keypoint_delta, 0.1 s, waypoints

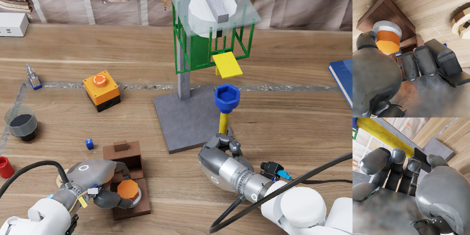R 90 781 525, 14 20 97, 99 4 -15, 19, tips -45 -146 237, -46 -176 237, -11 -127 172, 11 -127 167, 23 -134 139. L -129 843 432, 27 96 5, -18 -1 98, 43, tips -76 139 221, -76 196 222, -32 148 127, -13 150 125, 2 166 111. Camera 892, -2 80 61, 100 2 0

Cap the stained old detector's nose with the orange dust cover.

R499501500520499496483498502t500501500i501501500m500500500r500500500 L498476499503500482497500520t500500500i500500500m500500500
